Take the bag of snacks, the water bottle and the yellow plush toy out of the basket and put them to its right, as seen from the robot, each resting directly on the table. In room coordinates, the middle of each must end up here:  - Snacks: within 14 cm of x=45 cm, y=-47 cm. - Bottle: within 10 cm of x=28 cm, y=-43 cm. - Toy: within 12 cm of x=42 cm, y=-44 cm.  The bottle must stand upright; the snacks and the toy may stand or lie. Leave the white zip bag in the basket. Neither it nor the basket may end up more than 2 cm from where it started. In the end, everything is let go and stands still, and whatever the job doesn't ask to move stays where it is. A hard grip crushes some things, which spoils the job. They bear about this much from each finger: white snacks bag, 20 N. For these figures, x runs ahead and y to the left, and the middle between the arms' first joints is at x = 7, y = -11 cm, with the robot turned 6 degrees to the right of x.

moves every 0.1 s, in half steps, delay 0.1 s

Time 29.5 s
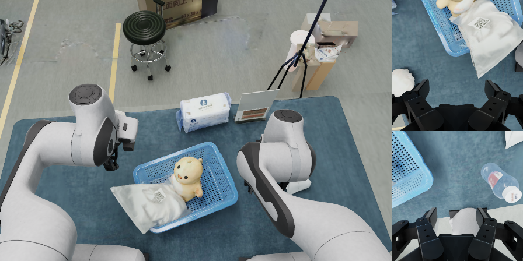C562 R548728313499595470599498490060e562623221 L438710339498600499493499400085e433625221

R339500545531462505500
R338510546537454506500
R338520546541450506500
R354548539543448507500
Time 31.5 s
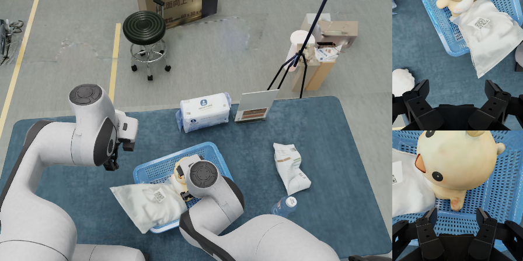C562 R503748321499599516589493546060e559620234 L438710339498600499493499400085e433625221

R503498503
R503498503
hold
hold
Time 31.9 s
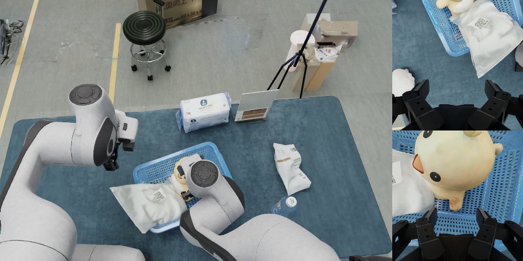C562 R504748321499599516589493546060e558619235 L438710339498600499493499400085e433625221

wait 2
R500514500
R499532502501500498500
R499554502500500496500
R498572499
R495582497498504495500
R491584496497504497500
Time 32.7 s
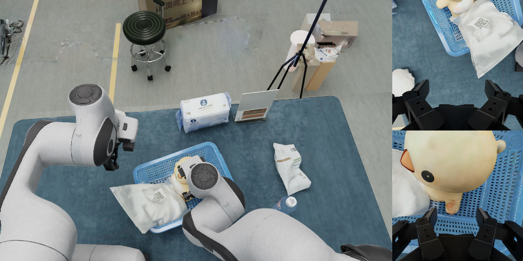C562 R505757323502598518587490547060e554619242 L438710339498600499493499400085e433625221

R489574495496504498500
R487562494496506500500
R486542496497506501500
R484524497497506501500
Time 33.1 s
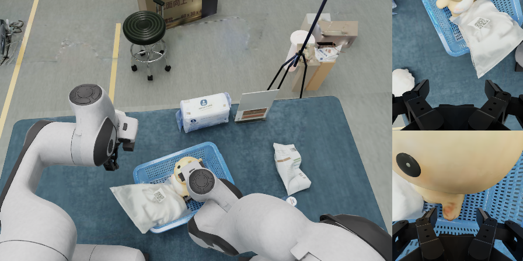C562 R506765322504598517587489547060e549618251 L438710339498600499493499400085e433625221

R483510499
R482504501
R483502499
R486502498
